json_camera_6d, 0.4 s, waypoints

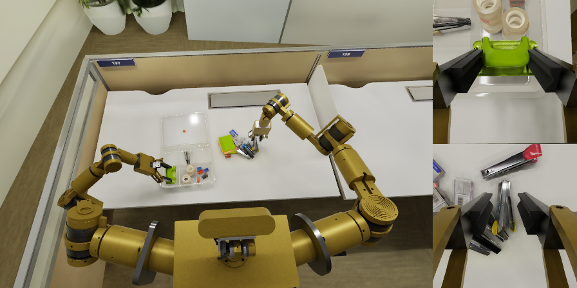R 235 -30 1380, 2 30 95, 100 6 -4, 34. L -251 159 1256, 50 35 79, 10 89 -45, 58. Camera 1266, -1 -47 -89
{"right": {"position": [0.235, -0.030, 1.380], "rotation": [0.064, -0.953, 0.297, 0.998, 0.056, -0.036], "gripper": 0.034}, "left": {"position": [-0.251, 0.159, 1.256], "rotation": [0.861, -0.304, -0.407, 0.098, 0.886, -0.453], "gripper": 0.058}}

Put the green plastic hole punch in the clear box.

{"right": {"position": [0.238, -0.029, 1.395], "rotation": [0.047, -0.952, 0.304, 0.999, 0.040, -0.027], "gripper": 0.036}, "left": {"position": [-0.251, 0.166, 1.269], "rotation": [0.859, -0.305, -0.411, 0.098, 0.887, -0.452], "gripper": 0.017}}
